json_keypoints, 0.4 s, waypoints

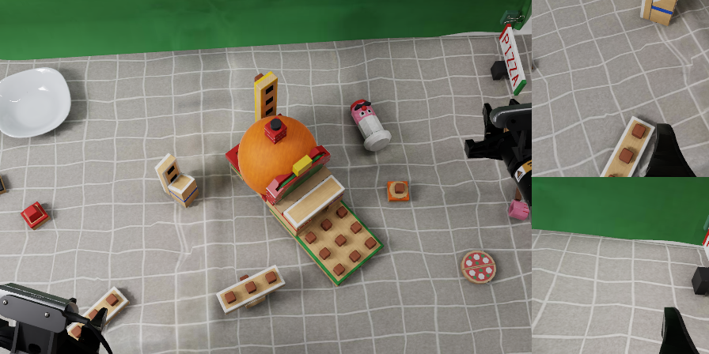R 514 -340 108, 92 0 -39, 4 -99 9, 32. L 242 250 173, 66 -24 -71, -35 -94 -1, 34. Camera 94 41 929, 38 -3 -92, -7 -100 0
{"right": {"points": [403.4, -340.5, 155.1, 512.5, -314.3, 105.2, 514.7, -366.3, 110.1]}, "left": {"points": [162.6, 278.6, 258.5, 232.5, 224.6, 173.0, 251.1, 274.8, 173.3]}}

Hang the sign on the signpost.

{"right": {"points": [438.7, -410.1, 93.3, 554.3, -383.0, 61.9, 554.9, -434.6, 62.0]}, "left": {"points": [162.6, 278.7, 258.6, 232.8, 225.1, 173.1, 251.1, 274.5, 173.4]}}
